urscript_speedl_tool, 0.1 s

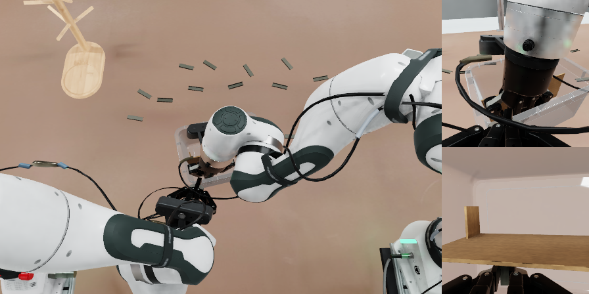R -50 1012 301, -16 99 -4, 96 16 23, 15. L -70 905 246, 19 46 87, 98 0 -22, 1. Camera 1037, -1 93 36, 100 1 0

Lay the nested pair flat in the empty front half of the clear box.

speedl(in_tool([0.000, 0.000, 0.000, 0.00, 0.00, 0.00]), a=5) # right
rq_move(255) # right
speedl(in_tool([0.000, 0.000, 0.000, 0.00, 0.00, 0.00]), a=5) # left
rq_move(255) # left
